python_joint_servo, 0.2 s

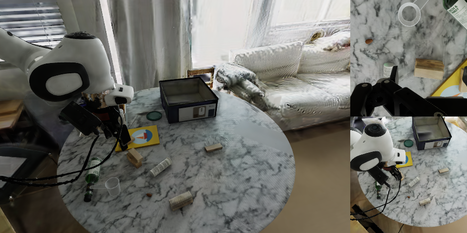R joints 2 -2 -17 -138 1 140 -12, 484 -123 168, 3 0 -100, 7 100 0, 89. Camera 230 -571 602, 65 51 -57, 60 -80 -2
arm.servo_j([0.043, -0.035, -0.294, -2.411, 0.012, 2.442, -0.207])
arm.gripper.move(0.089)

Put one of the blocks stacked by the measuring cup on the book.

arm.servo_j([0.059, 0.127, -0.275, -2.278, 0.073, 2.452, -0.142])
